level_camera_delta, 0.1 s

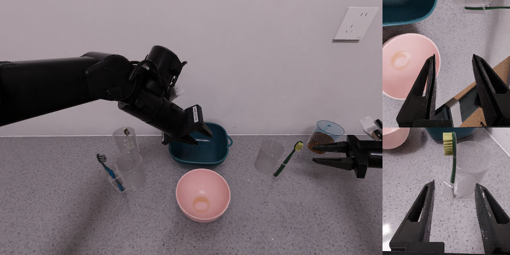R 346 342 306, -86 36 37, 40 0 92, 41. L 24 276 297, 65 72 24, 76 -64 -10, 41. Camera 495, 0 64 77, 100 0 0

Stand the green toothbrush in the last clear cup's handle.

R503500501500501500501 L500500500500500500501
